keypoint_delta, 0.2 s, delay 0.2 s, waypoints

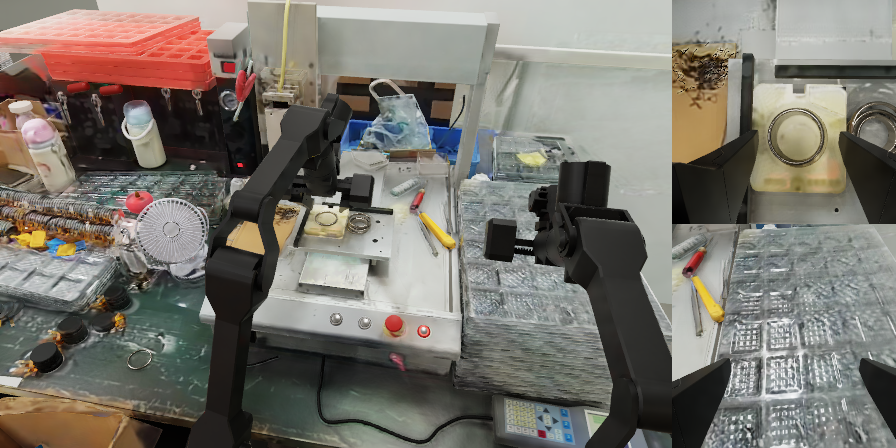R 323 496 563, 15 66 74, 98 0 -19, 86. L -20 549 744, 7 92 39, 99 0 -17, 55. Camera 778, 0 62 78, 100 0 0

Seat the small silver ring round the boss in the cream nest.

R500500500500499500500499500 L495458470506497505497497506
